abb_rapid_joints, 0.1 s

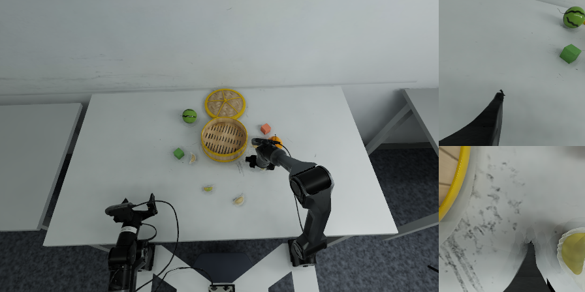R joints 20 109 -63 -11 40 41, 352 -188 17, 20 -5 -98, -19 -98 1, 55. L joints 3 1 -1 -2 27 -10, 171 300 130, 92 2 -39, 10 -98 18, 100. Camera -130 -6 996, 52 0 -86, -2 -100 -2
T_ROB_R: MoveAbsJ [20.4,108.5,-63.4,-10.8,39.6,40.9], vmax, fine, tool0;
T_ROB_R: g_MoveTo 55.4;
T_ROB_L: MoveAbsJ [2.5,0.9,-1.3,-1.6,26.8,-10.1], vmax, fine, tool0;
T_ROB_L: g_MoveTo 99.8;

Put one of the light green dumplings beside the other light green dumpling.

T_ROB_R: MoveAbsJ [20.0,108.7,-63.0,-10.9,39.7,40.6], vmax, fine, tool0;
T_ROB_R: g_MoveTo 54.0;
